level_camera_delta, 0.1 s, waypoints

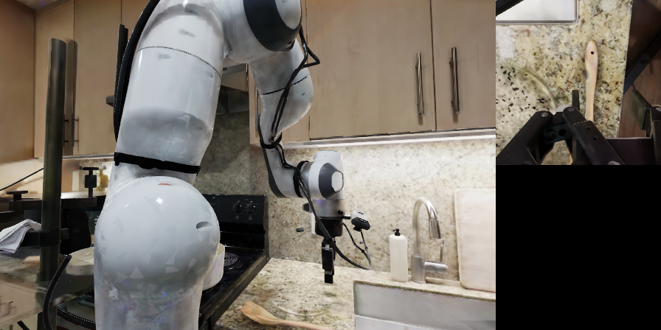R 225 292 685, 0 100 0, -38 0 -92, 54. Camera 460, 0 -3 100, 100 2 0

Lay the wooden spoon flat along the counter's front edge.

done
